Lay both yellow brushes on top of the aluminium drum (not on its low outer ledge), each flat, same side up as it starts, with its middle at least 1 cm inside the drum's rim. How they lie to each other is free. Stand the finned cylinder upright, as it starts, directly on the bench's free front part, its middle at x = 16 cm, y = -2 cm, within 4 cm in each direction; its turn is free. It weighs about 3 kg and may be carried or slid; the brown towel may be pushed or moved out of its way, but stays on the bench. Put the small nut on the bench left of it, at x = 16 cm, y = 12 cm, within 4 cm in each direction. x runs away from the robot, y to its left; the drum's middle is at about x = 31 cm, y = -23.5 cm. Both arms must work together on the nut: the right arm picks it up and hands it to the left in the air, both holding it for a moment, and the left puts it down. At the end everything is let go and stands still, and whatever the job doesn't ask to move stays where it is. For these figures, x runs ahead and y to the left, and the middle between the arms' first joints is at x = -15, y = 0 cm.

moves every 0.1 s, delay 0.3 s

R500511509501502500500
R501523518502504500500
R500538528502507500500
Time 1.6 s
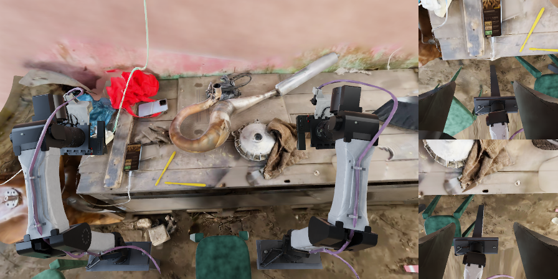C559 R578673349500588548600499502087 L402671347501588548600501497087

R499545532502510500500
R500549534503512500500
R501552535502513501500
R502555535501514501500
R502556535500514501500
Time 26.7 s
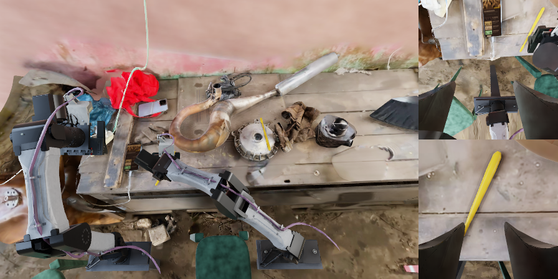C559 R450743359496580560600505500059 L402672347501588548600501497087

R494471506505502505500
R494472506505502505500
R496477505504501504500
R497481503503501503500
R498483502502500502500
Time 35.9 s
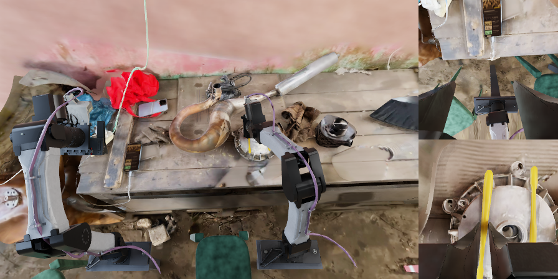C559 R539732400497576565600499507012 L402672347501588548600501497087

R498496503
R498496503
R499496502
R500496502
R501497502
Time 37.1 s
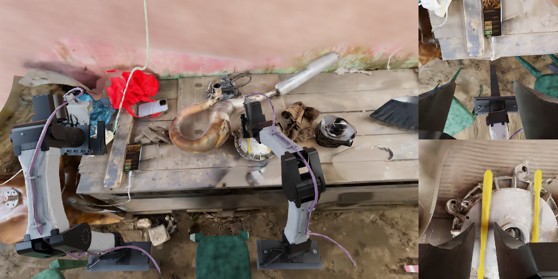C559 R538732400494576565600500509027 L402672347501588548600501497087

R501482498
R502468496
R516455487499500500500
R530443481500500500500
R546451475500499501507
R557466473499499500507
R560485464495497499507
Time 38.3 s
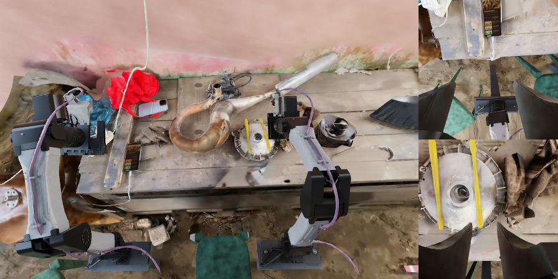C559 R566717385498583556600500503037 L402672347501588548600501497087

R554502455491493500506
R554502456491492500500
R550508460493492500505
R548511467495491499500
R536527474497491499500
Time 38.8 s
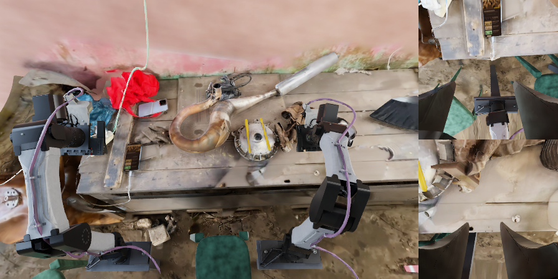C559 R592718367499590543600500502047 L402672347501588548600501497087

R525544478496492500500
R510553482495493502500
R502553483494494504500
R496535487496495504500
R494521489497496504500
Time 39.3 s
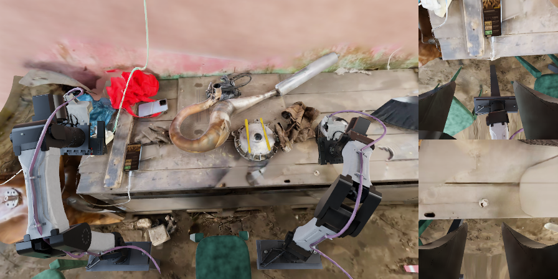C559 R612724357502592540600496504051 L402672347501588548600501497087

R494512491498497503500
R494510492498497503500
R494510492498498503500
R494510492498498503500
R495508493498498502500
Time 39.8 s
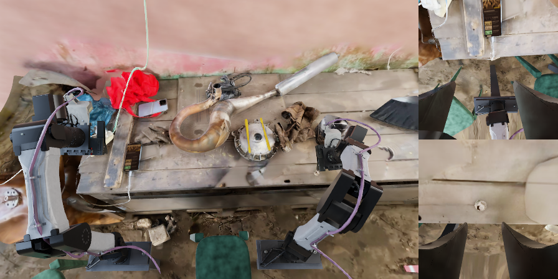C559 R613733356500592538600497507051 L402672347501588548600501497087

R497505496
R499502498
hold
hold
hold
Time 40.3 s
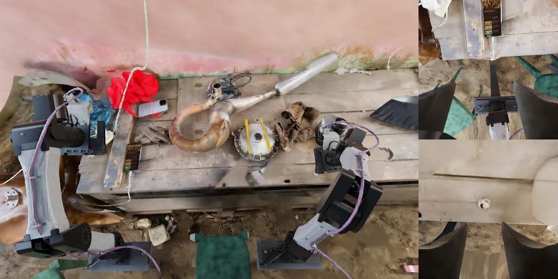C559 R611735354497593536600500509051 L402672347501588548600501497087

hold
R499509504496500500500
R498517509492500500500
R500521511491501499500
R502515515493501497500
R505506514497502495500
R507503513500502495500
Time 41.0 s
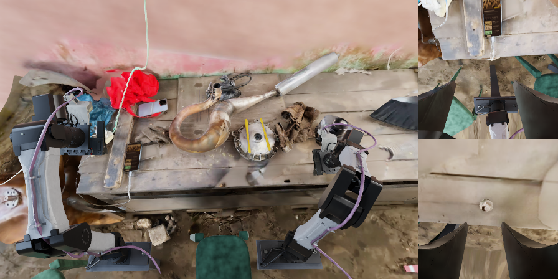C559 R610741353494595531599503510051 L402672347501588548600501497087

R507502511501502495500
R506504509501501496500
R504502507501501496500
R503501506500501496500
R501501503
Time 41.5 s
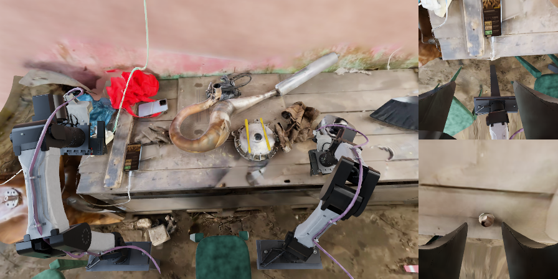C559 R610747355494596526599503510051 L402672347501588548600501497087

R501501502
R501501502
R501501502
R501501502
R501500502
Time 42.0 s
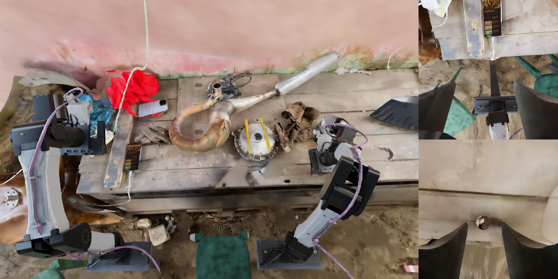C559 R611747356496596527600502510051 L402672347501588548600501497087

R501500502
hold
hold
hold
hold
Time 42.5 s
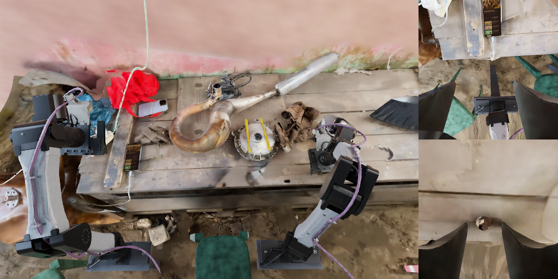C559 R611747357498597526600500508051 L402672347501588548600501497087

hold
R500498503501499501493
R500497504501499501493
R499498504501499501488
R498500502501499501492
R498500502501499501495
R498500501
